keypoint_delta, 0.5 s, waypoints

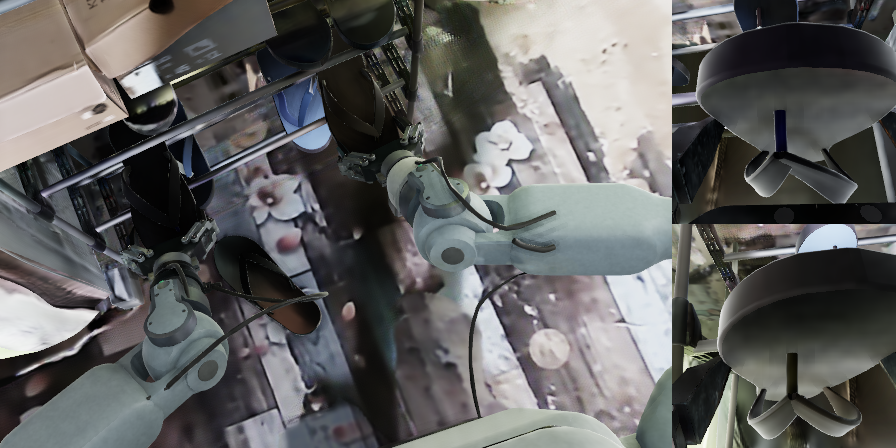R 45 1012 387, -33 65 68, -90 0 -44, 91. L -255 1021 252, -27 65 71, -93 0 -36, 94. Camera 1339, 0 97 23, 100 0 0

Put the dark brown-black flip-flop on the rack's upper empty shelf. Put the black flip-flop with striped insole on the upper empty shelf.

R467497557472499486540499524 L482498564532498512453498487
